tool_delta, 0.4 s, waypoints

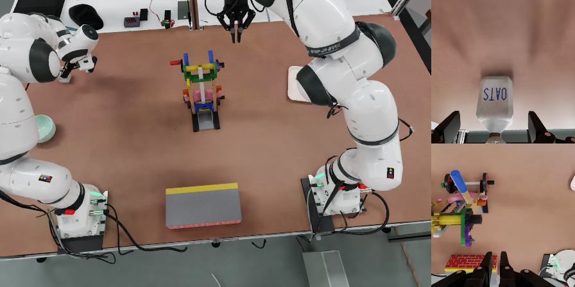R 64 638 704, 4 93 -37, 99 0 12, 14. L -769 972 864, -71 71 6, -8 0 -100, 86. Camera 1050, -1 91 42, 100 1 0

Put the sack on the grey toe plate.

R500500500500500500501 L499500519499500500499
